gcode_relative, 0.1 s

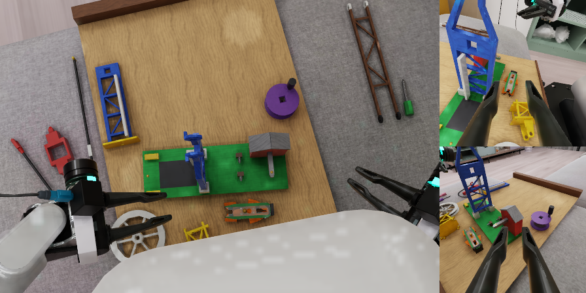R 207 -184 152, 71 66 -25, 68 -74 0, 14. L 222 85 155, 0 -96 -26, -97 -7 25, 26. Camera 163 17 781, 19 -4 -98, -20 -98 0

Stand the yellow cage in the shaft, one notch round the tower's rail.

T1 G91 G1 X0.0 Y0.0 Z0.0 A0.0 B0.0 C0.0 S13.3
T2 G91 G1 X-2.2 Y0.7 Z-0.2 A0.4 B-3.5 C-2.0 S25.9
